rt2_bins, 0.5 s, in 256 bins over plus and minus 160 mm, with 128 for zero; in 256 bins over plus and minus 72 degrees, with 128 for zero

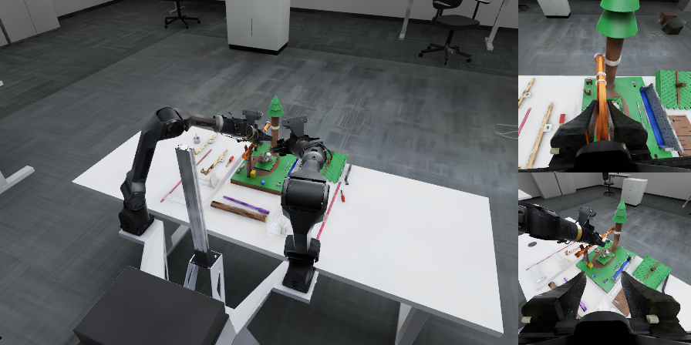R 312 -139 279, 64 56 -53, 66 -75 1, 58. L 487 48 161, 77 1 -64, 1 -100 0, 16. Camera -614 -423 926, 72 31 -62, 38 -92 -1

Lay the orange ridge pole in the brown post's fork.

0 128 128 128 128 128 128 106 134 128 128 128 128 128 255
